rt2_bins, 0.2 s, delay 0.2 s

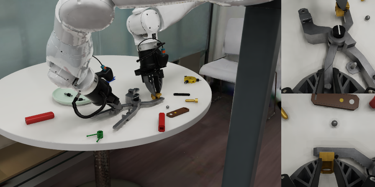R 358 -90 37, -27 5 -96, 17 99 0, 22. L 419 60 20, -13 -70 -71, -98 18 0, 12. Camera -180 770 465, 53 -75 -39, -82 -58 0

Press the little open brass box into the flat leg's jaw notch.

0 127 125 129 130 128 127 255 128 128 128 128 128 128 255
